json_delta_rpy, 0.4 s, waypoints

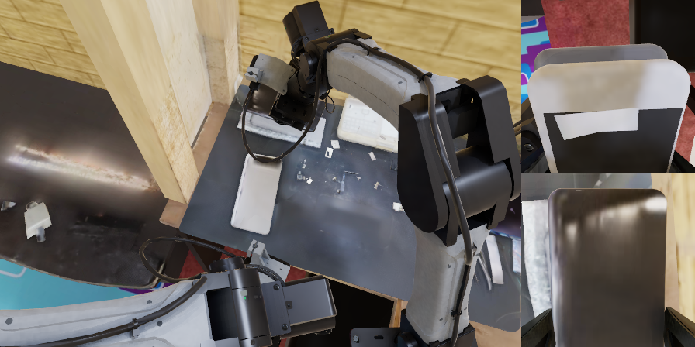R 446 -45 53, 29 25 -92, 91 -37 19, 71. L 35 38 85, 0 0 -100, -41 -91 -1, 60. Camera 0 15 703, 42 -1 -91, -2 -100 0

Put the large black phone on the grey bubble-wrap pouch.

{"right": {"position": {"x": -12.2, "y": 3.4, "z": -23.9}, "rotation": {"roll": 1.8, "pitch": 3.6, "yaw": 1.3}, "grip": 0.31}, "left": {"position": {"x": 0.6, "y": -0.3, "z": -0.4}, "rotation": {"roll": -0.2, "pitch": 0.1, "yaw": 0.0}, "grip": 0.20}}
